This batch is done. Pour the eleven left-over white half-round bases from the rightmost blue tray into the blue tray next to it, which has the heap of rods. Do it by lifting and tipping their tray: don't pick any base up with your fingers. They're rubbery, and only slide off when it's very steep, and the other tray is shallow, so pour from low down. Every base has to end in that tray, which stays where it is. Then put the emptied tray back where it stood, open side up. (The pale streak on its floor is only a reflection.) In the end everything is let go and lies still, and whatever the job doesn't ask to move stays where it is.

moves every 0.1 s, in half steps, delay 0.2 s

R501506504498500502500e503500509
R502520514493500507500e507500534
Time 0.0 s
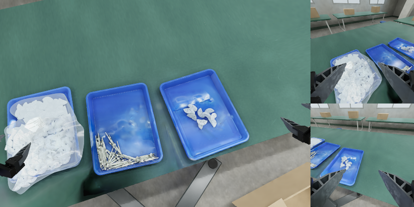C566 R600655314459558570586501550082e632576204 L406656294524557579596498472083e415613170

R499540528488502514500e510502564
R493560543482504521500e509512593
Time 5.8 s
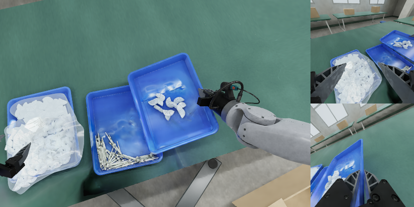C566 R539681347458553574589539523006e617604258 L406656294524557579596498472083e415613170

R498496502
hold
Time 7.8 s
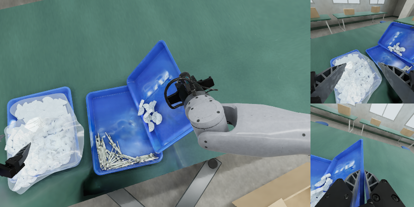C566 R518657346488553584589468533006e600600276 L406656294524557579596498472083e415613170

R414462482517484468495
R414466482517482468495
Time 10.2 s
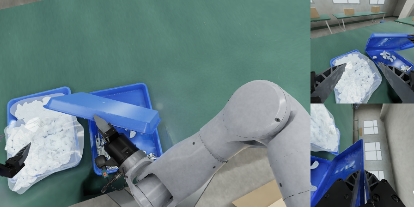C566 R457650309436501577505400506006e550596288 L406656294524557579596498472083e415613170

hold
hold
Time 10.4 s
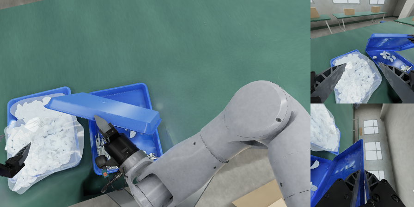C566 R458650309436501577505400506006e551596288 L406656294524557579596498472083e415613170

hold
hold
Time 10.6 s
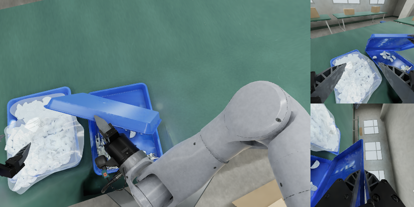C566 R458650309436502577505400506006e551596288 L406656294524557579596498472083e415613170

hold
hold
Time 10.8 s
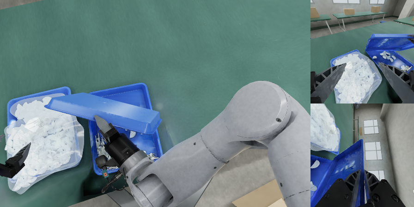C566 R458650309436501577505400506006e551596288 L406656294524557579596498472083e415613170

hold
hold
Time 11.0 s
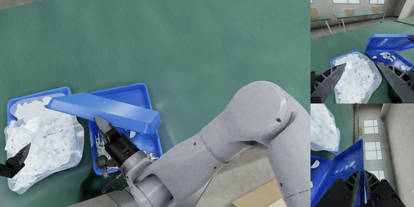C566 R458650309436501577505400506006e551596288 L406656294524557579596498472083e415613170

hold
hold
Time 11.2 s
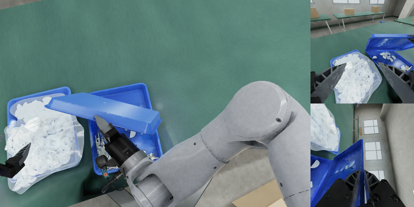C566 R458650309436501577505400506006e551596288 L406656294524557579596498472083e415613170

R502492512495502503495
R502484523489504504495
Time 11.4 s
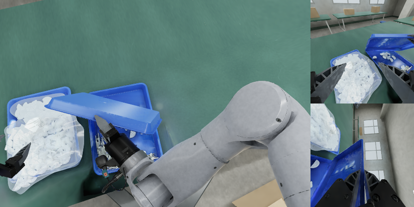C566 R458650309436501577505400506006e551596288 L406656294524557579596498472083e415613170

R506468550476512508495
R508458572466516513495
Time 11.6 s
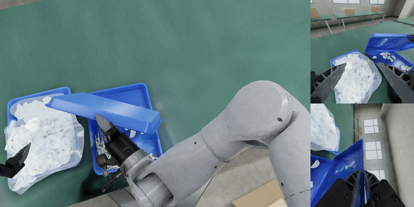C566 R458649312437504578506401510006e552595288 L406656294524557579596498472083e415613170

R522448589461520518495
R535448597460522520495e566460507
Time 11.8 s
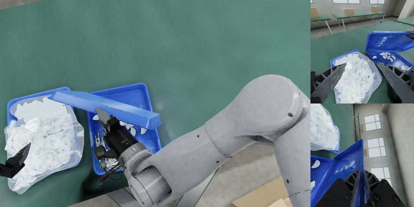C566 R459647318441512580511403523006e555591290 L406656294524557579596498472083e415613170

R549456597460522522495e577470502
R563466595460524524495
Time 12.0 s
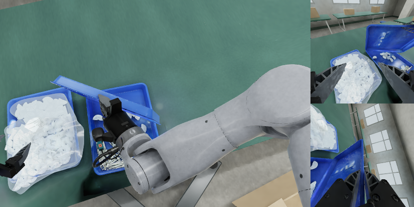C566 R462643328446521582519409536006e562586290 L406656294524557579596498472083e415613170

R579480590461524526495
R587490585461524526495
